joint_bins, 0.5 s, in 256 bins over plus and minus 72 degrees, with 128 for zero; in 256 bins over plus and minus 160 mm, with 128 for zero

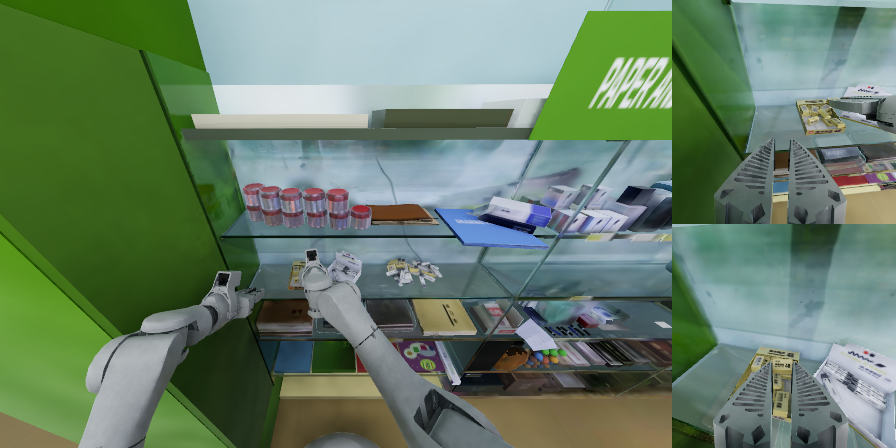R joints -39 9 -38 -97 18 -48 -36, 651 128 91, 84 19 -51, 23 -97 1, 34. L joints 72 8 -16 -145 -1 69 -22, 521 302 98, 81 -8 -59, -10 -99 0, 25. Base. Camera 58 25 638, 87 0 -50, -1 -100 0

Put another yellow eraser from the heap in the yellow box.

153 138 134 164 144 124 124 63 128 128 128 128 128 128 128 53 128 128 128
